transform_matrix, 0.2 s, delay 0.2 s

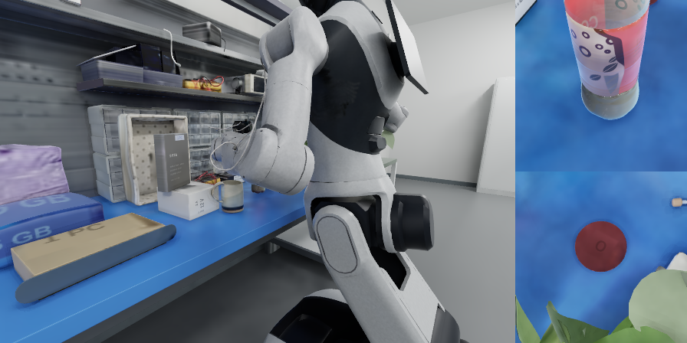R 375 -328 340, 61 52 -60, 64 -77 -1, 120. L 330 32 181, 46 -87 -19, -88 -47 0, 120. Camera -326 724 298, 66 -73 -19, -74 -67 0
right matrix: 0.463 0.644 0.609 0.375 0.385 -0.765 0.517 -0.328 0.798 -0.005 -0.602 0.340; gripper: 0.120
left matrix: 0.089 -0.883 0.460 0.330 -0.165 -0.469 -0.868 0.032 0.982 0.001 -0.187 0.181; gripper: 0.120

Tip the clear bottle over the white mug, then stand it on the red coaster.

right matrix: 0.462 0.645 0.609 0.375 0.384 -0.764 0.518 -0.328 0.799 -0.006 -0.601 0.340
left matrix: 0.107 -0.882 0.459 0.343 -0.206 -0.471 -0.858 0.006 0.973 -0.003 -0.232 0.173; gripper: 0.104
